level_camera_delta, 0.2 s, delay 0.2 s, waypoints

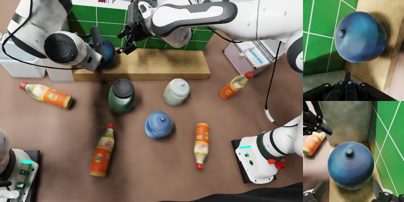R -10 625 602, -68 74 -2, -2 1 100, 90. L -154 619 535, -6 75 66, 34 64 -69, 0. Camera 815, 21 86 46, 97 -23 0

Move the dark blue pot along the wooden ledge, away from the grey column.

R494565500501501500500 L501559509500499500499
